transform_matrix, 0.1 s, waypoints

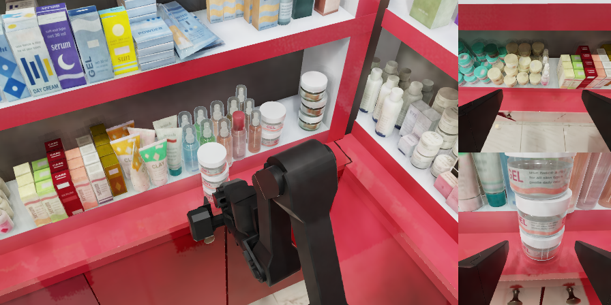R 390 -214 3, 94 -3 -35, -4 -100 0, 70. L 349 238 272, 75 3 -66, 2 -100 -2, 86. Camera -125 -4 724, 63 -28 -73, -41 -91 -1
right matrix: 0.348 -0.035 0.937 0.390 -0.010 -0.999 -0.034 -0.214 0.938 0.002 -0.348 0.003; gripper: 0.070
left matrix: 0.660 0.022 0.751 0.349 0.003 -1.000 0.027 0.238 0.751 -0.016 -0.660 0.272; gripper: 0.086

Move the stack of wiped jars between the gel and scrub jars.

right matrix: 0.318 -0.042 0.947 0.389 -0.011 -0.999 -0.040 -0.214 0.948 0.002 -0.318 -0.001
left matrix: 0.660 0.021 0.751 0.349 0.002 -1.000 0.027 0.238 0.751 -0.016 -0.660 0.272
